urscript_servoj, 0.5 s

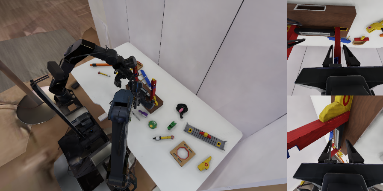R joints 40 127 -60 -25 -13 118, 403 -39 89, 69 28 -67, -70 0 -72, 44. L joints -36 128 -97 34 15 146, 412 85 135, 49 -4 -87, 0 100 -5, 33. Camera 30 -471 900, 37 43 -82, 76 -65 0
servoj([0.7013, 2.2175, -1.0400, -0.4280, -0.2257, 2.0556]) # right
rq_move(139) # right
servoj([-0.6324, 2.2305, -1.6908, 0.5866, 0.2539, 2.5431]) # left
rq_move(167) # left

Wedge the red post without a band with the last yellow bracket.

servoj([0.6620, 2.0073, -0.8043, -0.4365, -0.2274, 1.9119]) # right
rq_move(105) # right
servoj([-0.6330, 2.2383, -1.7108, 0.6066, 0.2515, 2.5444]) # left
rq_move(165) # left
